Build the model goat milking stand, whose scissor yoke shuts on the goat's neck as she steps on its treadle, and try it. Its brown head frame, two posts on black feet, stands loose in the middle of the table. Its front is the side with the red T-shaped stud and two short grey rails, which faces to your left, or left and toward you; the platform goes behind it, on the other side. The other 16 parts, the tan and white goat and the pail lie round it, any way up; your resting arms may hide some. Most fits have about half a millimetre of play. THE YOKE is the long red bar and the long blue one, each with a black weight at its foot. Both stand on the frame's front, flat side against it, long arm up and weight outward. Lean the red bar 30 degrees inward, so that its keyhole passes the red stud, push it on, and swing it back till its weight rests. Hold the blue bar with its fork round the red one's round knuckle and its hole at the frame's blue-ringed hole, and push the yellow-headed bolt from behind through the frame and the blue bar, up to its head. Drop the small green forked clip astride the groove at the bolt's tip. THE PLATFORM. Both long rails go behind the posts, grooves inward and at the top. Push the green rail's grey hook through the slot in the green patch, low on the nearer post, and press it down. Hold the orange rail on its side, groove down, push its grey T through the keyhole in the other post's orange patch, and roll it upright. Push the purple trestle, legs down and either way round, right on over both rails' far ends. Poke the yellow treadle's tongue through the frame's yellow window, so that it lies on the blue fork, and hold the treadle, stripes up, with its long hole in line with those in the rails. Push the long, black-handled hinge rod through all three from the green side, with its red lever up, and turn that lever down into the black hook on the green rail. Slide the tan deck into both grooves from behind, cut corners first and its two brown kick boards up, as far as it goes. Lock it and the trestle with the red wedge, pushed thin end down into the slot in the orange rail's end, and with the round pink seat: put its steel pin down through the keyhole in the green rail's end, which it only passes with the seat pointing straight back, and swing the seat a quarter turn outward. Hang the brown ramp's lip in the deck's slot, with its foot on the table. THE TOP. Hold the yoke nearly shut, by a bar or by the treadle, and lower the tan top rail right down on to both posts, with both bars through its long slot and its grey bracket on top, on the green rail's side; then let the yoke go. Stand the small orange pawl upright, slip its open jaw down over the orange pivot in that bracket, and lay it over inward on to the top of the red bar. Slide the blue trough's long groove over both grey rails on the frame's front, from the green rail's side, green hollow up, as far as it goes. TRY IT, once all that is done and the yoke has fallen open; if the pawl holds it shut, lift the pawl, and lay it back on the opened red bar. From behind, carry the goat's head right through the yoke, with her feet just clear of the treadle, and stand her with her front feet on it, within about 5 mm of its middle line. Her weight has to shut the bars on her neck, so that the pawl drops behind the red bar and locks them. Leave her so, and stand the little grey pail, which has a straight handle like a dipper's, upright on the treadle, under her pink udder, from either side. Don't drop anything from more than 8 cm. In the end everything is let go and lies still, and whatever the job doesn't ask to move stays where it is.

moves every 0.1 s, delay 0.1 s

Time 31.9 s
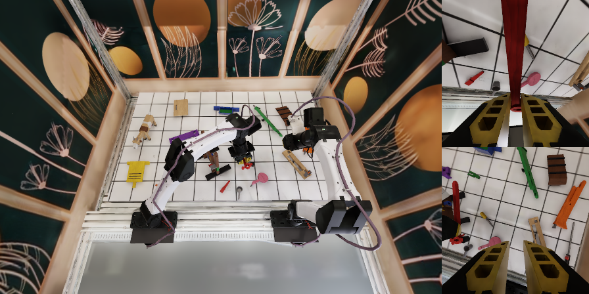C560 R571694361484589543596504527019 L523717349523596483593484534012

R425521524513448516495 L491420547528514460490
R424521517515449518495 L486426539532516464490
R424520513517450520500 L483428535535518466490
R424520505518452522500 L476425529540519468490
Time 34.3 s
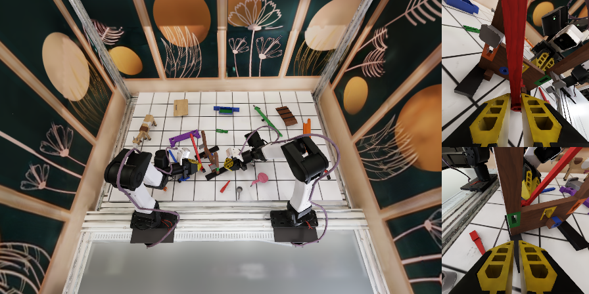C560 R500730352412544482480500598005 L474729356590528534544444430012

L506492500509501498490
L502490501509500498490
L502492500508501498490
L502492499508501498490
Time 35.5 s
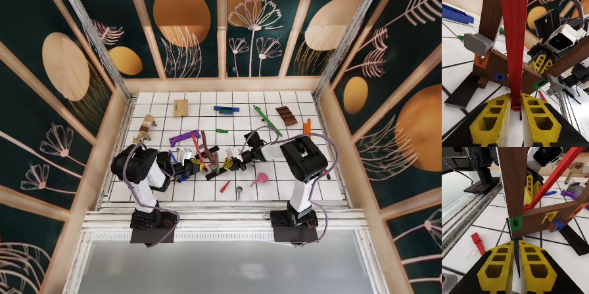C560 R499730351411542480478501598005 L477727356591523535542449425012

hold
hold
hold
R496503503502501499500 L503499503501501499490
R491506505503502499500 L507498506503501499490
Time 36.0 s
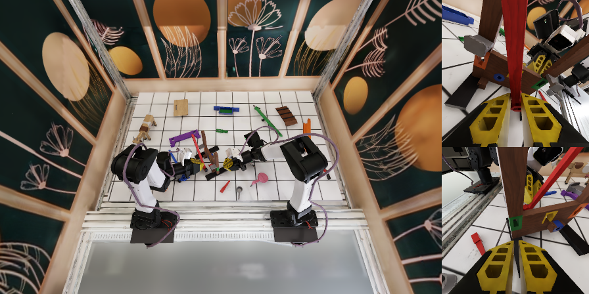C560 R499730351411542480478501598005 L477727356591522535542450424012

R489509504503502499500 L509500507503501499490
R488511503503501499500 L509500508503501499490
R491508503503501499500 L507498510
R494504503503501499500 L505497510502499499490
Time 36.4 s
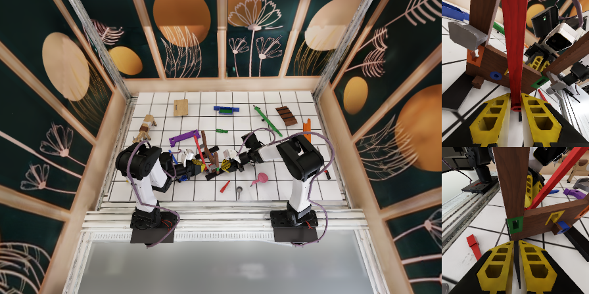C560 R496732351412542479478501598005 L479729355592522533540449424012

R495500503503502499500 L503496509
R495500502503502499500 L502496509
R495500501 L502496509
R495500501 L502496509
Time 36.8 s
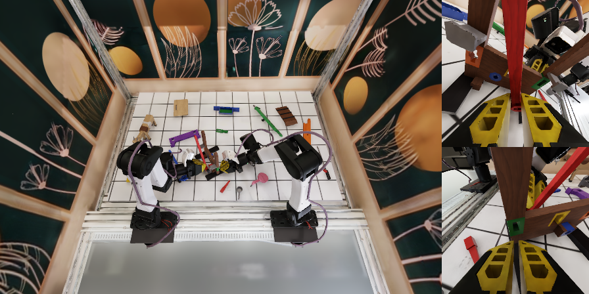C560 R495733350412542480478501598005 L479729356592522533540449424012

R496499503 L502496509
R498498504 L502497507
R498498505 L501499503
R499498505
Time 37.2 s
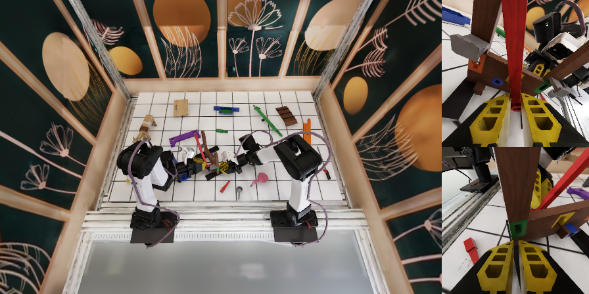C560 R494734349412543480478501598005 L480728358592521534540450423012

R499498505
R499498504
R499498503
R499497502
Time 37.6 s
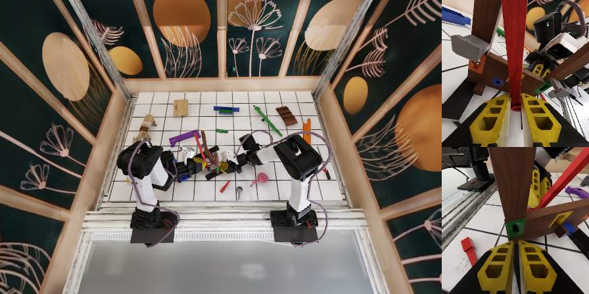C560 R494734350412544481479500598005 L480728358592521535540450423012

R499497501
R499497500
R499497500
R500497500
R500497500
R500497500
R500497500
R500497500
hold
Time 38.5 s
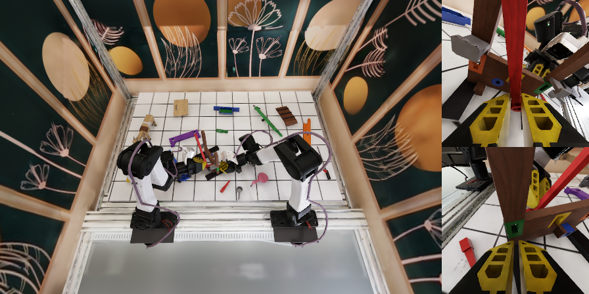C560 R494734350412544482479499598005 L480728358592521535540450423012

hold
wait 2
L502500502
L504500504
L506501504
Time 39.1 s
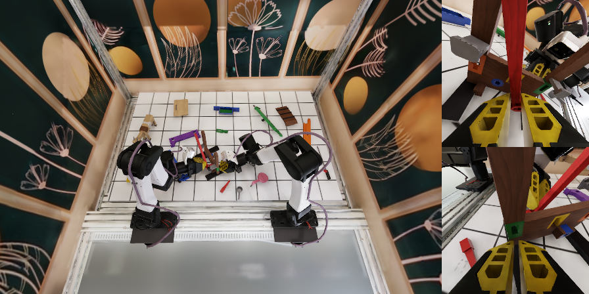C560 R494733350412544482479499598005 L480728358592520534540451423012

L507503503500500500490
L505503503
L505501503
L502500502
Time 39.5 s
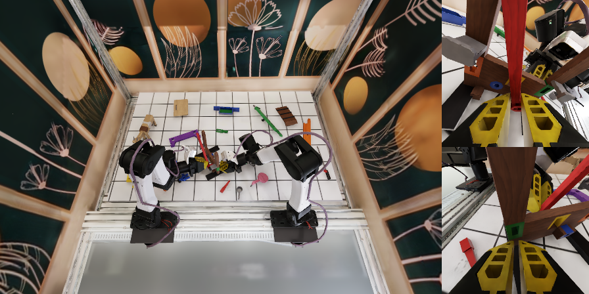C560 R494733350412544482480499598005 L482728359592521534539450423012

hold
hold
hold
L502500503
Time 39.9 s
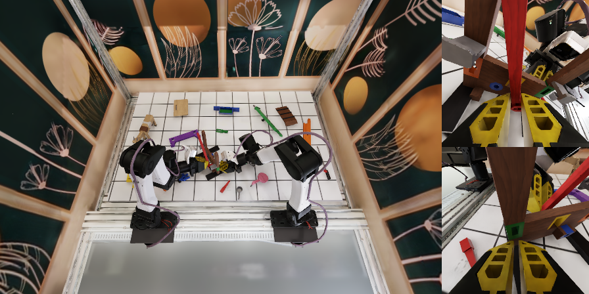C560 R494733350412544482480499598005 L482728359592520534540451423012

L505499505500498500490
L508500505500499500490
L509500505
L506500503
